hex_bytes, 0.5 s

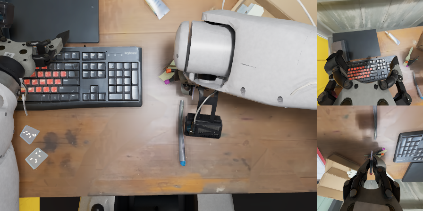R 71 736 57, 0 99 -14, -100 1 8, 7. L -245 651 162, 15 61 78, 99 -3 -17, 121. Camera 858, -1 100 1, 100 1 0

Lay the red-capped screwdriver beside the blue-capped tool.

8BB7AA7AE76C77AC8FFFF800800800800800800000
